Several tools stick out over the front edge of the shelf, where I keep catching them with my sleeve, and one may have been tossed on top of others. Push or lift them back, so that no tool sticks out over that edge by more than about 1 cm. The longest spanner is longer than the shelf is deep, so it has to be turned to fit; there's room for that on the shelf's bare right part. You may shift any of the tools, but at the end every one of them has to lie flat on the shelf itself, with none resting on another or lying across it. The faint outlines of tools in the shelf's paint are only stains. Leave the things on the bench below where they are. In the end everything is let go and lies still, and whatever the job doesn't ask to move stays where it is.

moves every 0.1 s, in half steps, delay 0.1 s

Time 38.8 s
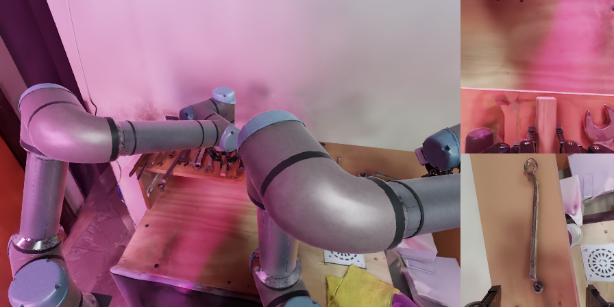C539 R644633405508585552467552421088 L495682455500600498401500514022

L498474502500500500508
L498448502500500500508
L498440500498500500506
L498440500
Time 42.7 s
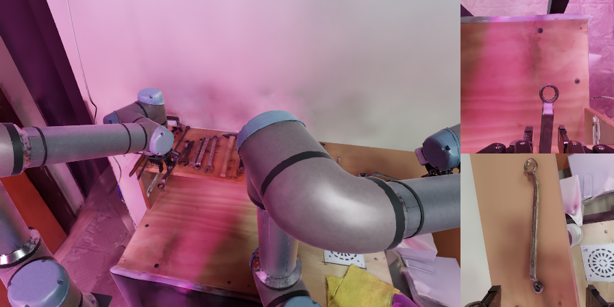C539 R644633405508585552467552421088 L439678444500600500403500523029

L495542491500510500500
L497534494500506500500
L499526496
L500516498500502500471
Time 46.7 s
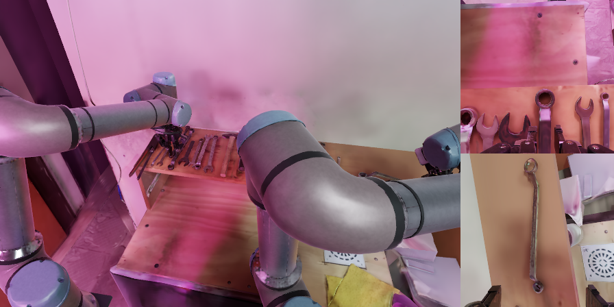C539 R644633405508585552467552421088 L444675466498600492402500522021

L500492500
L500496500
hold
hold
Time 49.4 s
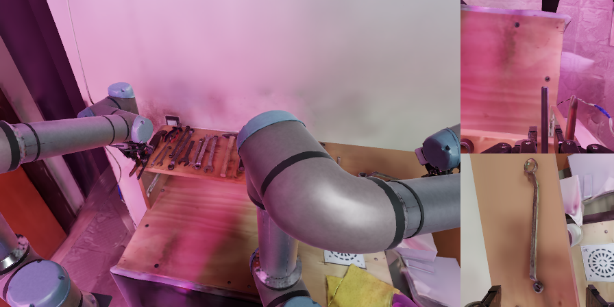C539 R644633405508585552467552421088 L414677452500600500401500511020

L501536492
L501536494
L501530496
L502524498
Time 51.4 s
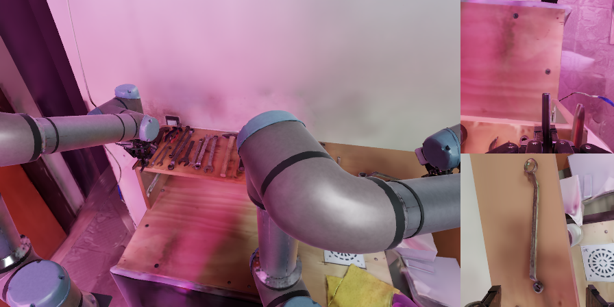C539 R644633405508585552467552421088 L415682459500600499401500512010

L506502548
L505502536
L507504533
L506506529
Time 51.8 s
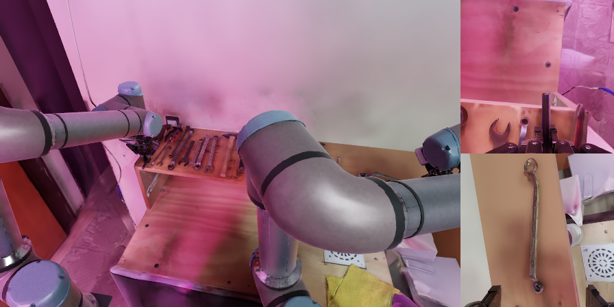C539 R644633405508585552467552421088 L416682465500600499401500512010

L503506524
L502506518
L501504510500502500514
L501502506500502500506
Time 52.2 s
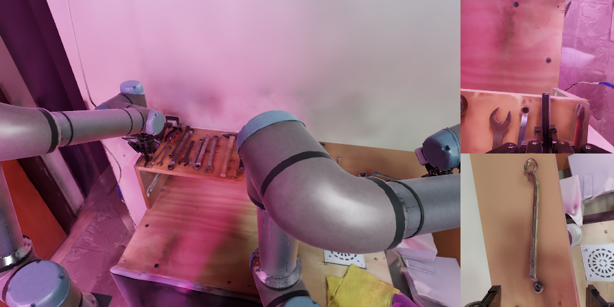C539 R644633405508585552467552421088 L417682468500600498401500512010

L500464502500502500506
L500428502500500500506
L525394478516500498540
L549370457532500496540
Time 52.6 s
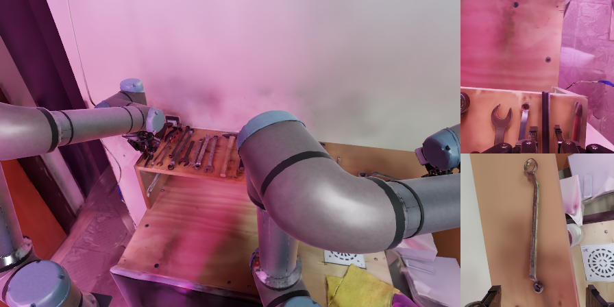C539 R644633405508585552467552421088 L417679468500600499401500512017

L572358436546500494540
L586354422555500493540
L570388436545500492540
L572388434547500492540
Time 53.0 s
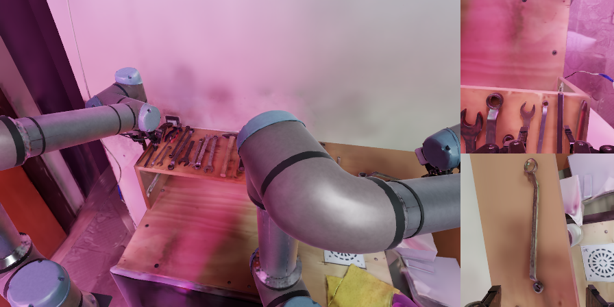C539 R644633405508585552467552421088 L424663462502599515401500512045

L576386431551500491536
L585372424555500491532
L592362417561500490527
L572392434547500492515
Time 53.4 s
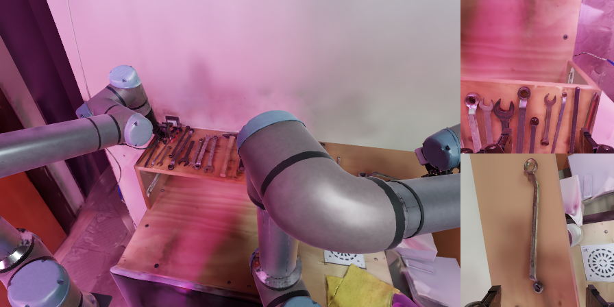C539 R644633405508585552467552421088 L433649454505593535401500513078

L550424453533500493500
L527456472520500495500
L514478486510500497500
L505490493
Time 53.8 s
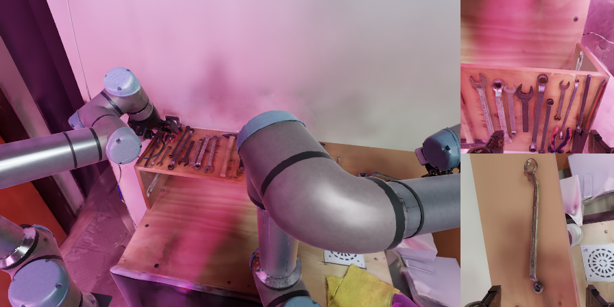C539 R644633405508585552467552421088 L440638448507586550401501513088

L503496496
hold
hold
hold
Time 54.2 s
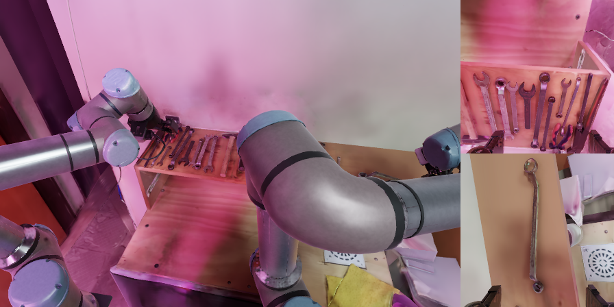C539 R644633405508585552467552421088 L441637447508585552401501513088

hold
hold
hold
hold
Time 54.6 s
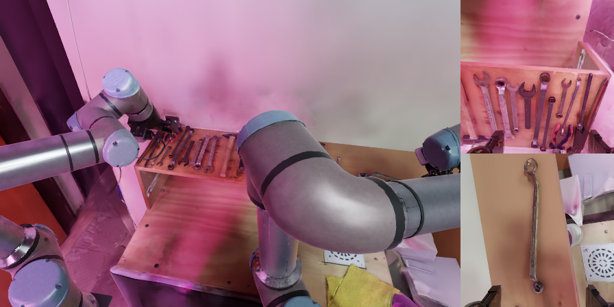C539 R644633405508585552467552421088 L441637447508585552401502513088

hold
hold
hold
hold
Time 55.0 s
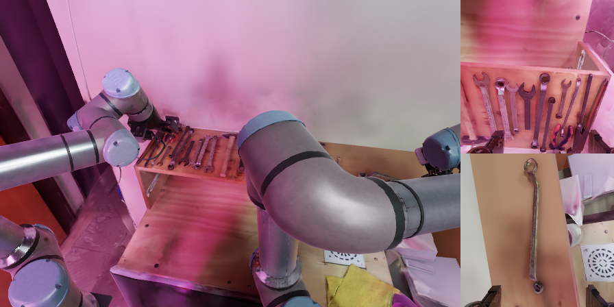C539 R644633405508585552467552421088 L441637447508585551401501513088

hold
hold
hold
hold
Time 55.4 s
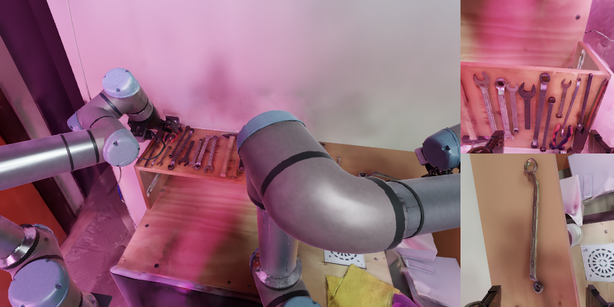C539 R644633405508585552467552421088 L441637447508585551401501513088

done
